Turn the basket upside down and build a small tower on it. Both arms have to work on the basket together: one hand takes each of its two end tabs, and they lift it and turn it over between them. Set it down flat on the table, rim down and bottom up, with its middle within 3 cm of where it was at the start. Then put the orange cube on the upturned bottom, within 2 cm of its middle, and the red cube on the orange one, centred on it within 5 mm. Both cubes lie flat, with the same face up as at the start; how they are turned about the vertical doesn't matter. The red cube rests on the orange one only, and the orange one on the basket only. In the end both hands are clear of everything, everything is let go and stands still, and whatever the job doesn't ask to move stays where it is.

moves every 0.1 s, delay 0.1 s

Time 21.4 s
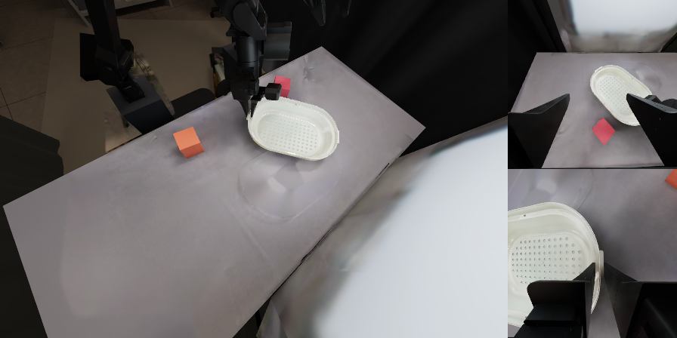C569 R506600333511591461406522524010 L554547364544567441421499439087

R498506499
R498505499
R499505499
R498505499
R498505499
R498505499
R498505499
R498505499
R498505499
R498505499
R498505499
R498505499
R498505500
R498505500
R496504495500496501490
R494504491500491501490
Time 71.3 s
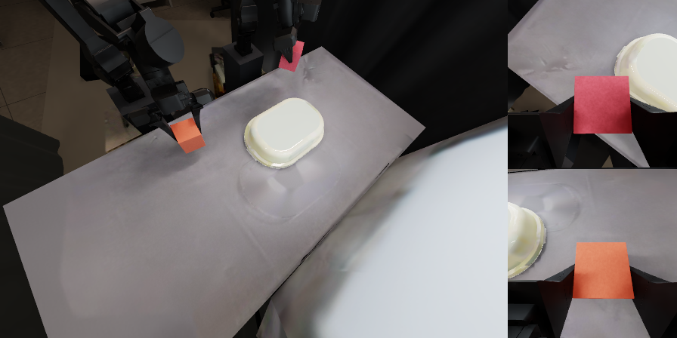C569 R466591305531580448414500448055 L541580383544589489474500403054

R554484503501485500500
R560484505500483500500
R565485509500481501500
R568487513500480500500
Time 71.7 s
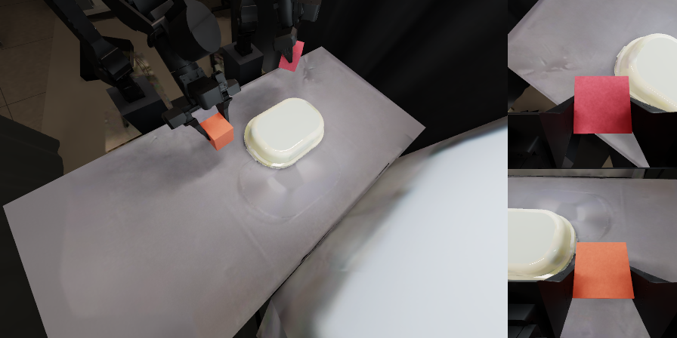C569 R488585306541580457427500431055 L541580383544589489474500403054

R568490517500479500500
R566493520500479500500
R563496523499480500500
R558499525499482499500
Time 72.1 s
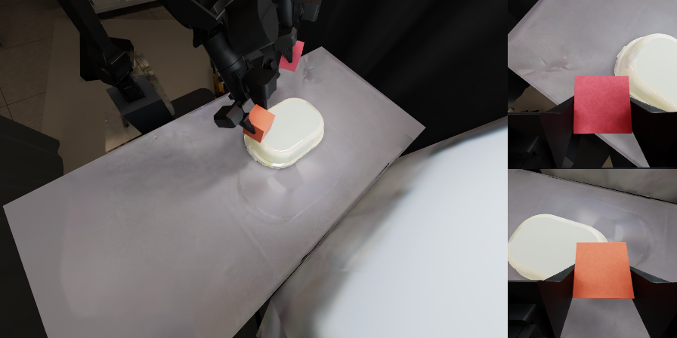C569 R515582313552580470450501414055 L541580383544589489474500403054

R551502525499483499500
R543503523500485499500
R534503521500488500500
R525503517500491500500
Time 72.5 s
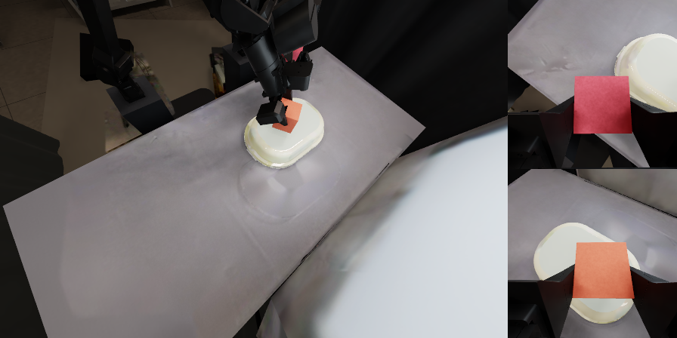C569 R535583322558579483470501404055 L541580383544589489474500403054

R514503510499495500500
R506501503
hold
hold
